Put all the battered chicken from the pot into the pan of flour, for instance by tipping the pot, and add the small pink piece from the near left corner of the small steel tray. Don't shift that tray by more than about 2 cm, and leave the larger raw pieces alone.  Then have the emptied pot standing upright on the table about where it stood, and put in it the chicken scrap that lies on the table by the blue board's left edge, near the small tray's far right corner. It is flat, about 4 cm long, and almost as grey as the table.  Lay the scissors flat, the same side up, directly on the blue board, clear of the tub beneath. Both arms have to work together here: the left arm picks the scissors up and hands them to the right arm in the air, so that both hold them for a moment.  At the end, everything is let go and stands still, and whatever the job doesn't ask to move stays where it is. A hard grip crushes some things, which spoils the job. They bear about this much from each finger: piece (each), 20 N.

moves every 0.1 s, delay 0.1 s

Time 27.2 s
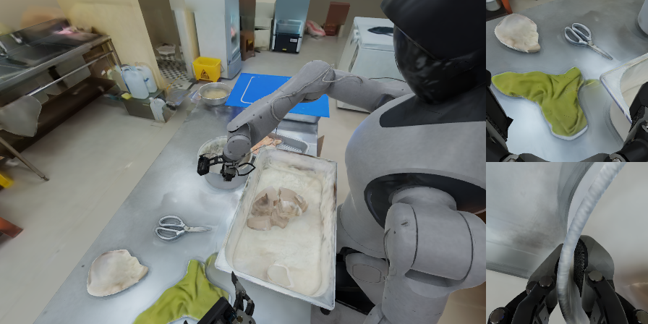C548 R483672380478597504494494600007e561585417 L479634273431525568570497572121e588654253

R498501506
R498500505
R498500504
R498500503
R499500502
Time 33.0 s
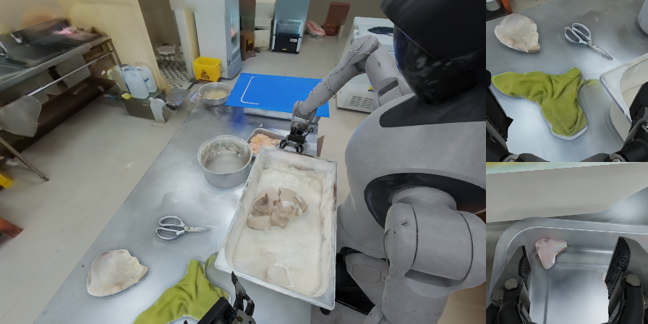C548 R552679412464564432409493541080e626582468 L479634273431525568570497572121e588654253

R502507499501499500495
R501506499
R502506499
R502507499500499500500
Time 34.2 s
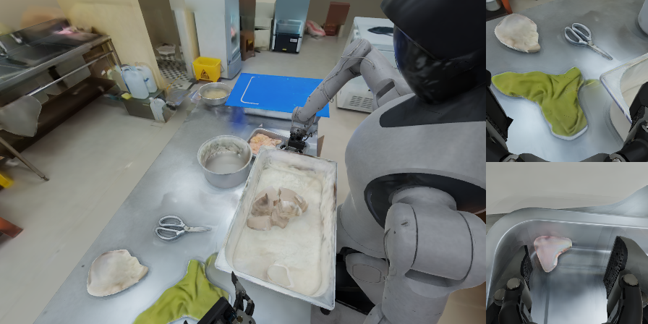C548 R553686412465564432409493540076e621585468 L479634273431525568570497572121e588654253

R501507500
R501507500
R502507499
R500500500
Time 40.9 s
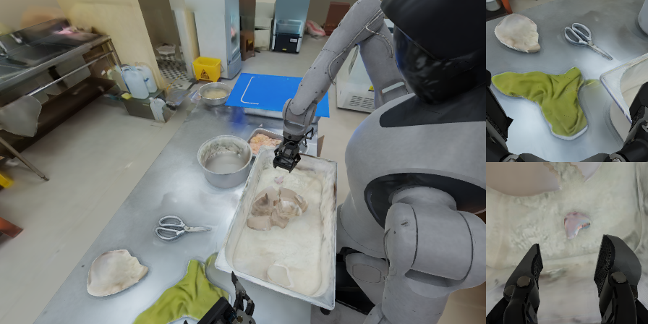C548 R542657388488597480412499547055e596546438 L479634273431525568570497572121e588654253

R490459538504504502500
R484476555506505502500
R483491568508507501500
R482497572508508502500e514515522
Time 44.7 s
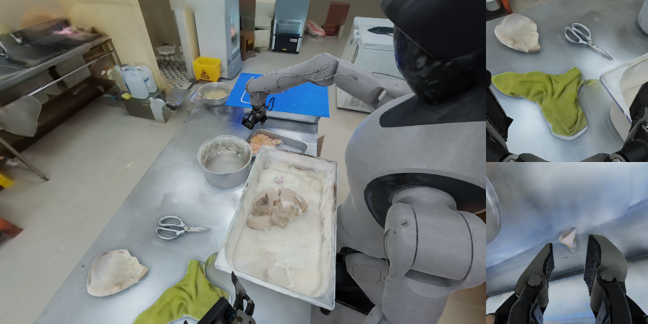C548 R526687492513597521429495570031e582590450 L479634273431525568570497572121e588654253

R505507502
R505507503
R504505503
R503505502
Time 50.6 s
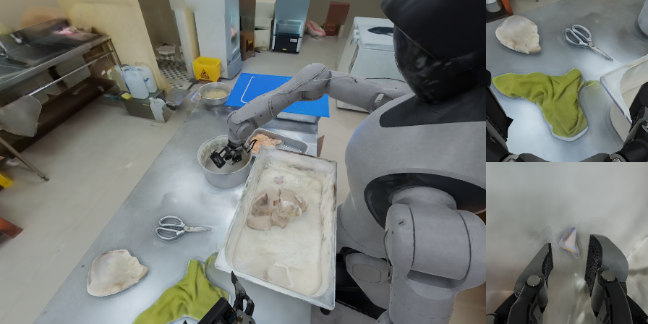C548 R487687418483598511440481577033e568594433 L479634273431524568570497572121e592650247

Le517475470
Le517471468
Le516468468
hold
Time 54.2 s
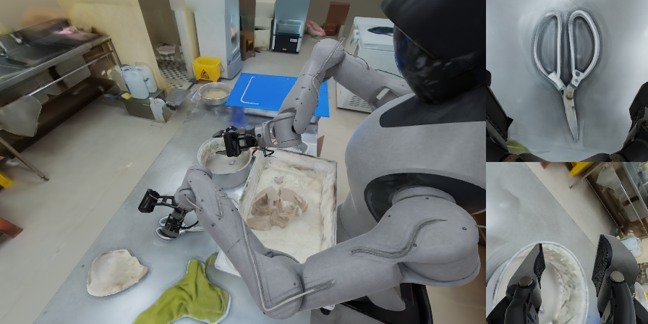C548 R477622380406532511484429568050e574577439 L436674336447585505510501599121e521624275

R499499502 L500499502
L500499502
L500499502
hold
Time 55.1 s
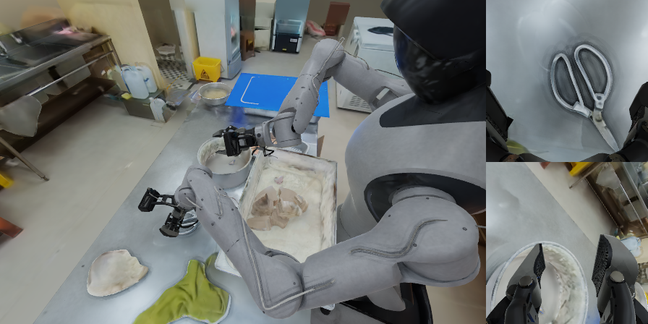C548 R477622381406531511484429569050e574577439 L437675337449586504508501600121e521624278

L517520511500488491500
L519525513500486489500
L510525509500491493500
L498521503500497498500
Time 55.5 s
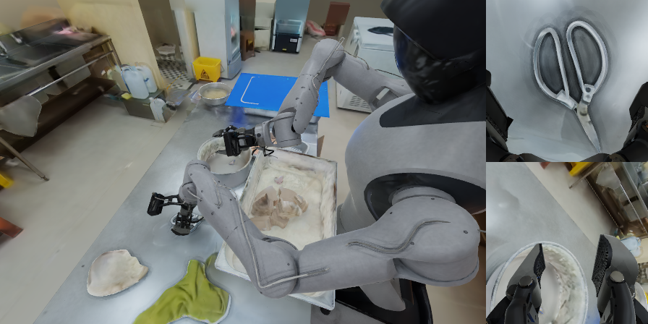C548 R477622381406531511484429569050e574577439 L443684341460591497493501600121e521625285

L494521498
L494523499
L495520499
L496517499
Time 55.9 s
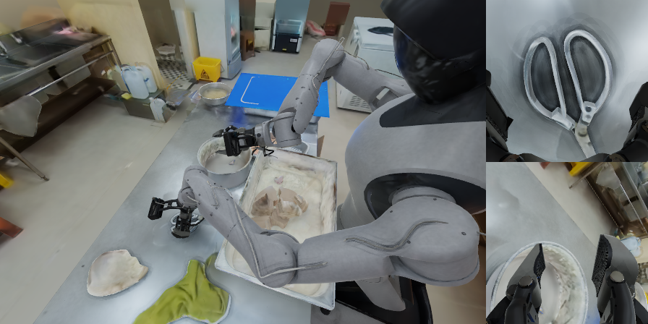C548 R477622381406531511484429569050e574577439 L439691340460591496492501600121e522626290

L498509499500499499460
L501504500500499499460
L500500501500500500460
L500500500500500500460
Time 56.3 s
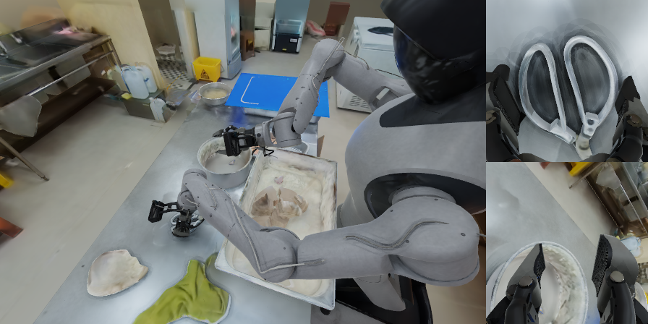C548 R477622381406531511484429569050e574577439 L439694340460592496492501600095e522627291

L500491500500500500460
L500482500500500500460
L498476500e498497496
L498476499e498497496
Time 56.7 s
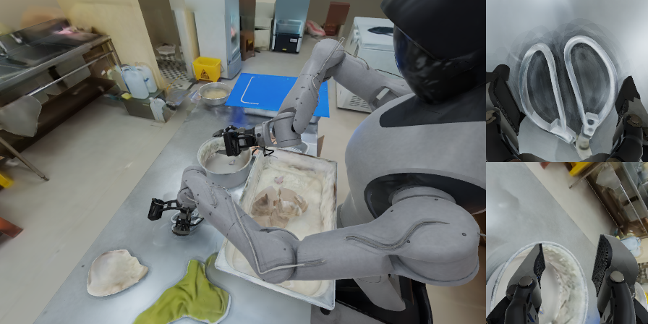C548 R477622381406531511484429569050e574577439 L439690340461592496492501600095e522626291

L499487500
L498495499
L498499498
L499499498
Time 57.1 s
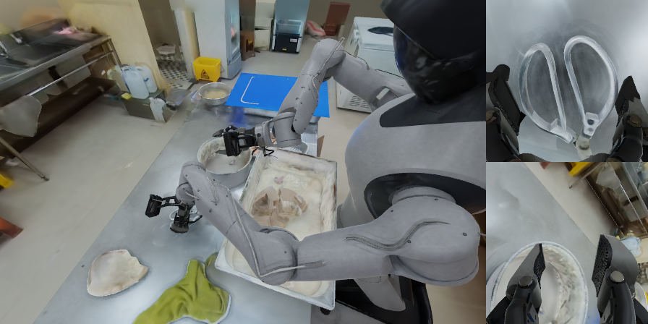C548 R477622381406531511484429569050e574577439 L440686341461592496492501600095e521625290

L499499499
hold
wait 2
L497488502502500500490
L495477504504501500490
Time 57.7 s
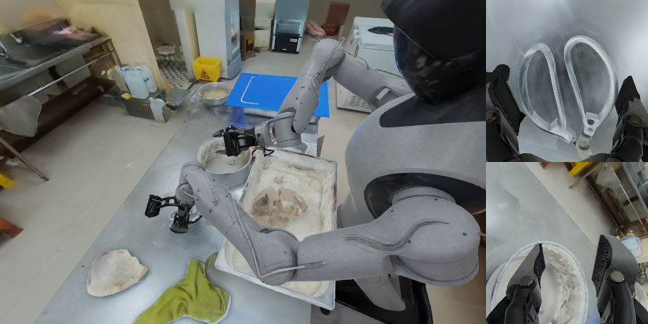C548 R477622381406531511484429569050e574577439 L439684340461592496492501600095e520624289

L490453509508502501490
L487437512510503502490
L483427515512504503490
L484428516513504502490
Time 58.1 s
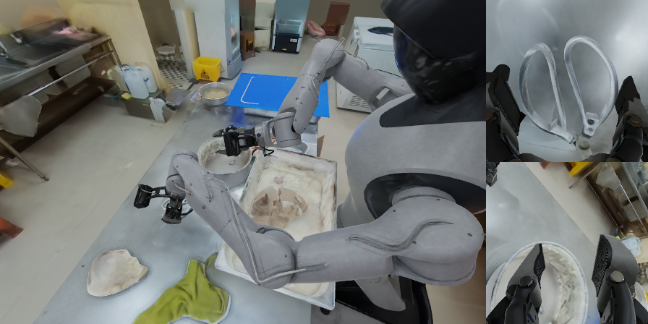C548 R477622381406531511484429569050e574577439 L434663345459591510496488599095e517618288

L485441521517504502490
L485454526520505502490
L486475534523507502490
L487487541526508503490
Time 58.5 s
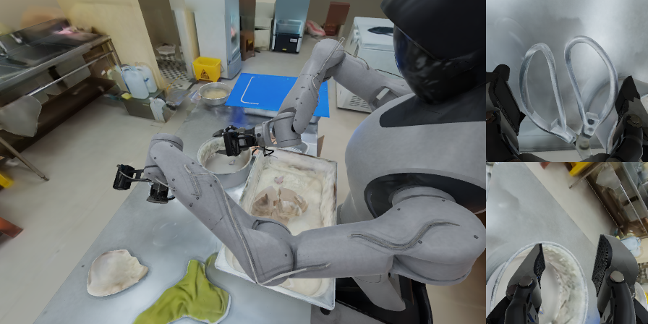C548 R477622381406531511484429569050e574577439 L429644354458585533503465594095e515613289

L493491542525506502490
L496488541522505501490
L500475542516505501490e499492517
L503468540511504500490
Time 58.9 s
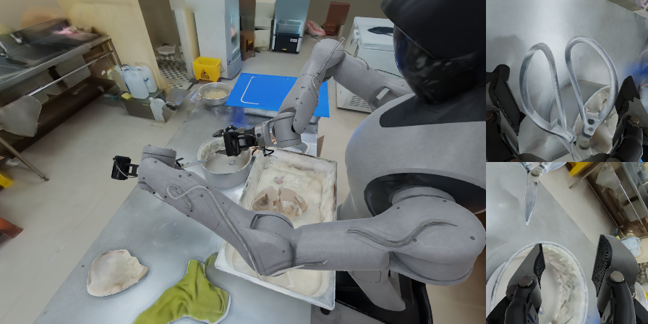C548 R477622381406531511484429569050e574577439 L425638372460566563512436575095e517614295

L503469532507503501490
L504478523505502501490
L502490511
L501496505
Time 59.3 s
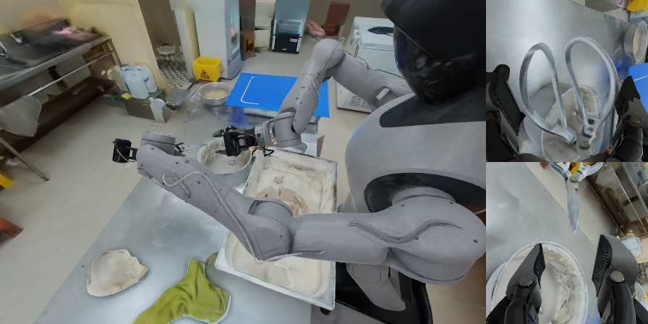C548 R477622381406531511484429569050e574577439 L426629382461561569515431571095e516610300

L501499502
L501499502
L501499502
L501499502
L501499502
hold
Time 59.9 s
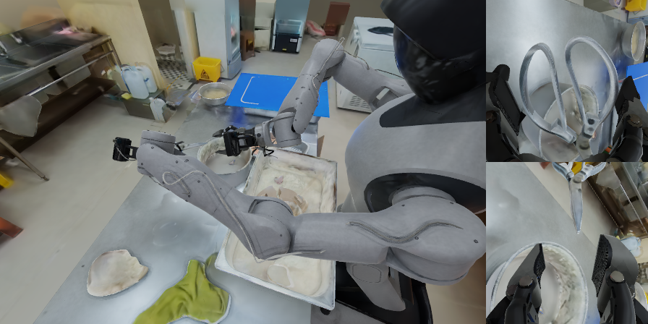C548 R477622381406531511484429569050e574577439 L426629382461561569515431570095e516609300

hold
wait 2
R492500500
R483501500
R474502500
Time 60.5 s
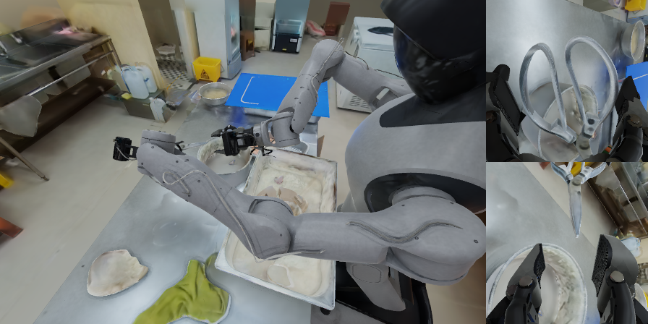C548 R474622382406531511485429568050e573578438 L426629382461561569516430570095e516609300

R469503499
R470503499e488520489
R473502497e489521489
R478504497
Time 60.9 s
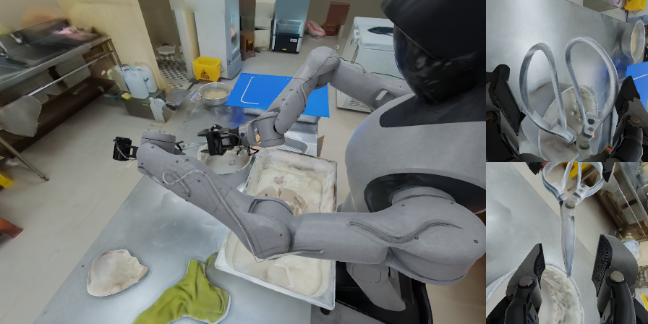C548 R462622382406531511484429568050e570583435 L426628382461561569516430570095e516609300

R482502497
R491501497500501500460
R498501498500501500460
R501501497500500500462
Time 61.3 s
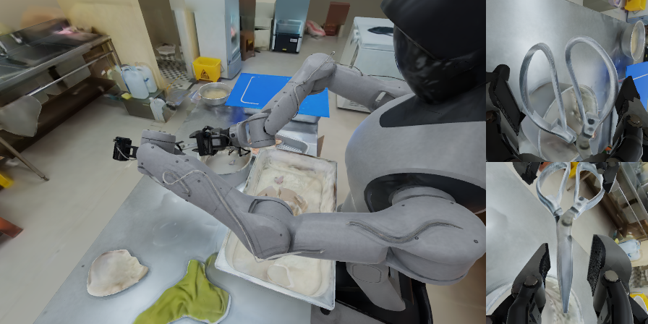C548 R458623381406531512485429569020e568586433 L426628382461561569516430570095e516609300

R500501499500500500481
R500500499500500500484 L500502499
R500500500500500500484 L500502499
R500500500500500500484 L500502499
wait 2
L500501499500500500527
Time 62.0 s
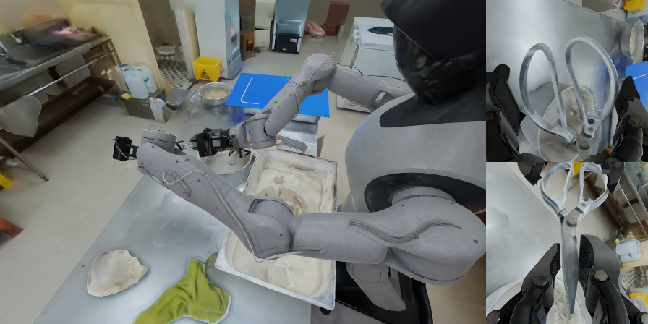C548 R458623381406531512485429569018e568586432 L426628382461561569516430570095e516609300

L500501499500500500527
R501501501 L500500499500500499523
R502502503500500500486 L500499500500500500506
R507509513500500500486 L504491492
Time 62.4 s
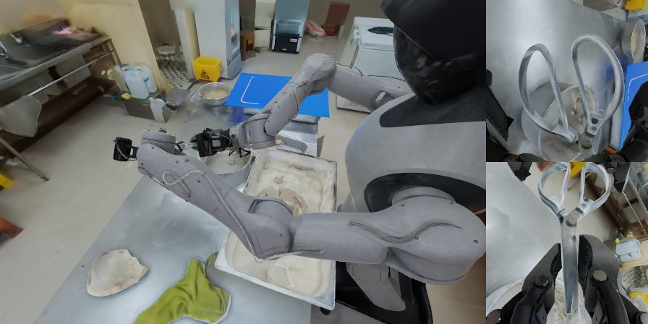C548 R458623382406531512485429569016e569586434 L427629382461561569516430570120e516610299

R511515522500500500486 L508484484
R526517539496503499490 L509479469499500501500
R539512551493506500490e536517548 L510476460497501501500
R547509559491507500490e547521552 L499484443489502505500
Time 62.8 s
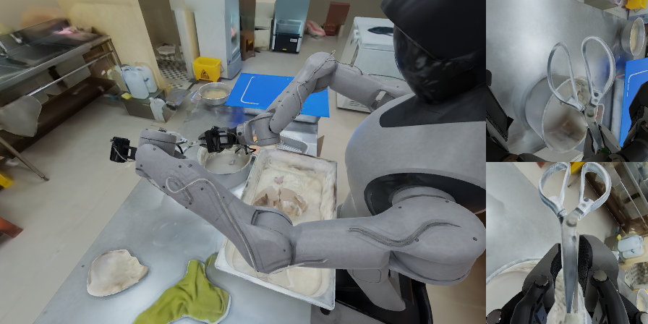C548 R467628394406531514488432572016e577589444 L430621371462562568516432572120e515611291

R549510560489508499490 L488493432481503509500
R549508561489508500490 L482498430479503510500
R549507560490508500490 L483498434480504509500
R550508561490509500490e571522531 L488499453486502506500e499481475
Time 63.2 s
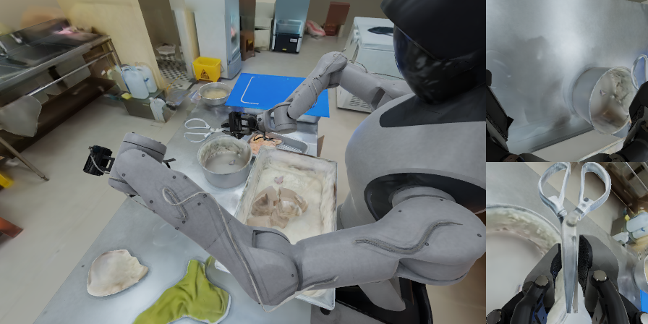C548 R486632418408534519496443582016e599595461 L425620344456573552529457585120e514606279

R550507561490509500490e575523524 L491499469491501504500e500485481
R551508562489509500490 L496500486495501502500
R551508562489509501490 L499500496
R551506562490509501490
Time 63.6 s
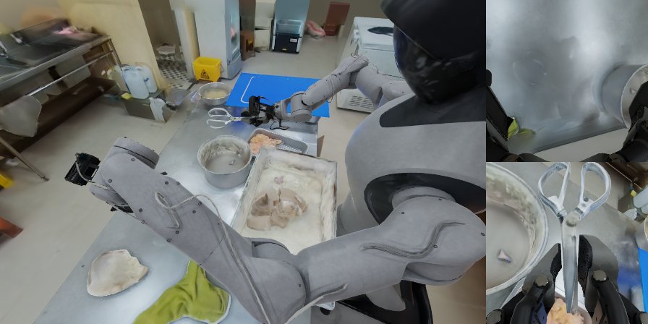C548 R505634440410536523505456590016e627600468 L422619336454576546531465588120e514602273

R551506562491510501490 Le500493494
R551504562491510502490 Le500491493
R552504561491509503490 L499499497
R552503563492510503490
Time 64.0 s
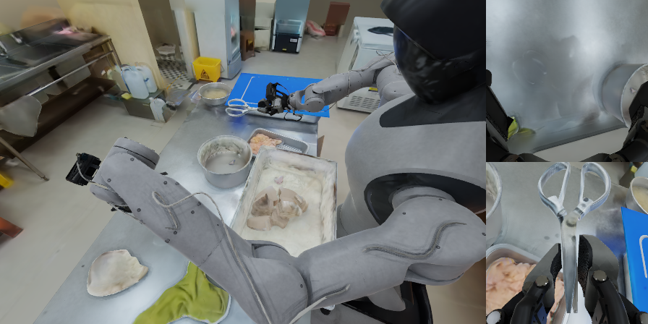C548 R525636463411537528516469594016e654597464 L423619336454576546531465588120e514601272

R552504564492510503490
R552505564491510503490e542480475
R553505564491511503490e534479477 Le500491493
R553505563492510502490 Le500490493
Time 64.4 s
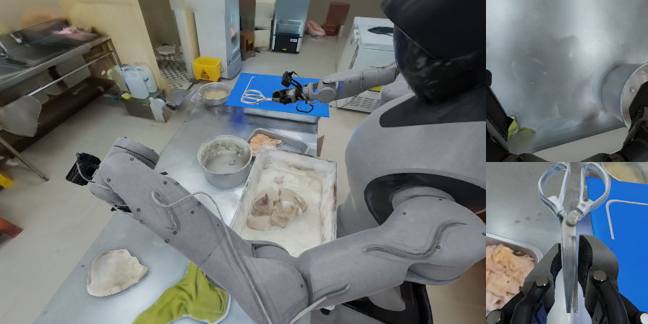C548 R542638484413537532527482594016e671593456 L423619337455576547531464588120e514600272

R553505562492510502490 L499500498
R551506562493510503490
R549507559493509503490
R540519548495507502490
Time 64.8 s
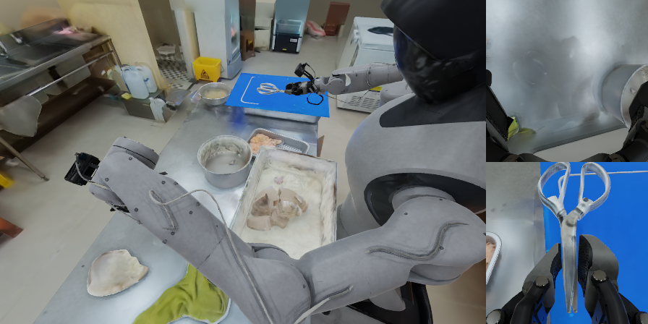C548 R564641509416538538540496592015e678588450 L423619336454576546531465588120e514598270

R532530539497505501490e492498507
R521539524e486500512 Le500492494
R515541518 Le501491494
R506532507 L499501497
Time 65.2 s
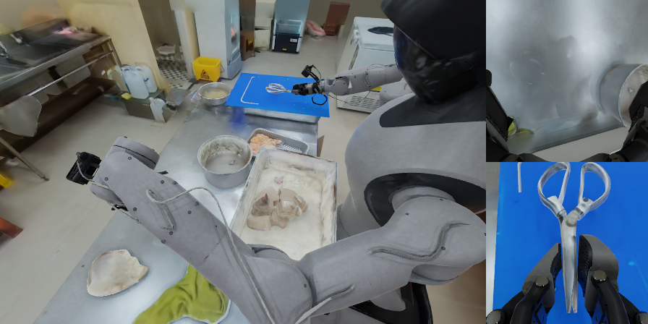C548 R574654522417538541544498590015e676589452 L423619337454576546531465588120e514597269

R501522501
R498509498
R499504499
hold
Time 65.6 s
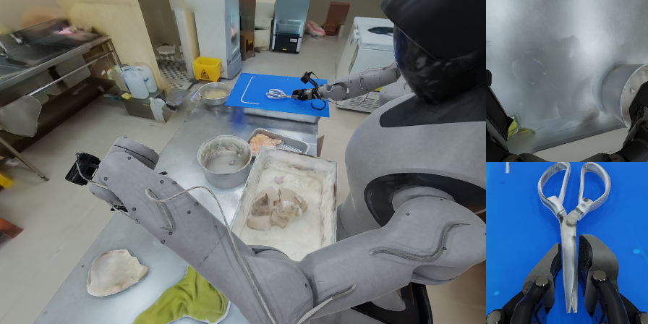C548 R574659522417539541544498590015e673590454 L423620337454576546531465588120e514596269

hold
hold
hold
hold
